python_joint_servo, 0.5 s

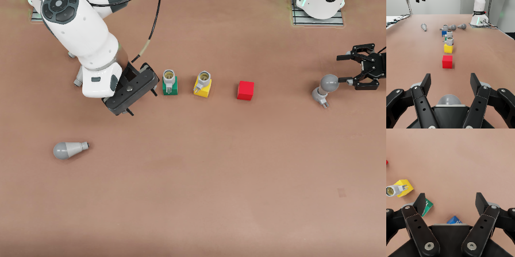R joints 26 12 11 -109 9 136 -8, 530 -108 263, 11 27 -96, 63 -76 -15, 78. L joints 64 15 -37 -139 -50 97 150, 386 469 193, -7 -95 -30, -100 8 1, 72. Camera 859 22 1042, -31 0 -95, 0 100 1
right.servo_j([0.447, 0.213, 0.194, -1.897, 0.153, 2.369, -0.142])
right.gripper.move(0.078)
left.servo_j([1.120, 0.256, -0.649, -2.423, -0.865, 1.698, 2.610])
left.gripper.move(0.072)

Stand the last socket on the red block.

right.servo_j([0.609, 0.262, 0.139, -1.721, -0.033, 2.173, 0.693])
right.gripper.move(0.082)
left.servo_j([1.163, 0.438, -0.538, -2.292, -0.725, 1.693, 2.638])
